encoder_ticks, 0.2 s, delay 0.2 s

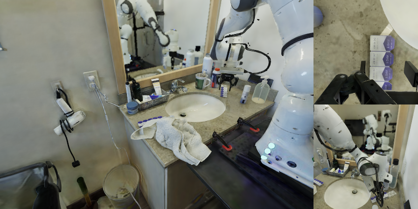R joints -3 36 -31 -118 33 145 -5, 472 -327 37, -2 2 -100, 81 59 -1, 63. Camera -103 602 523, 73 -45 -52, -54 -84 -3
2016,2461,1694,706,2429,3693,1993,63

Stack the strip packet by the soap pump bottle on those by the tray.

2000,2491,1715,716,2453,3730,1972,62
